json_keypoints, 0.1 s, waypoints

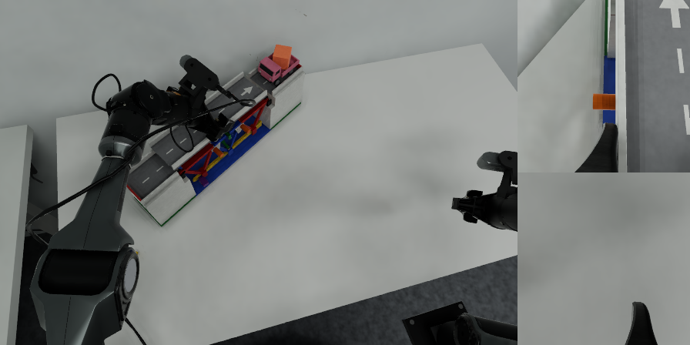R 206 -395 126, 37 -17 -91, -42 -91 0, 44. L 527 33 138, 33 -55 -76, -85 -52 1, 76. Camera 98 54 740, 41 -11 -90, -26 -97 0
{"right": {"points": [161.8, -374.0, 235.3, 219.1, -365.9, 125.5, 192.5, -423.7, 125.8]}, "left": {"points": [487.3, 99.1, 229.4, 485.7, 7.6, 138.2, 567.8, 57.5, 137.3]}}

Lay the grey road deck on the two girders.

{"right": {"points": [161.6, -374.2, 234.9, 219.3, -365.9, 125.2, 192.4, -424.2, 125.5]}, "left": {"points": [484.7, 93.8, 237.6, 489.6, 3.4, 148.0, 562.3, 48.0, 147.6]}}
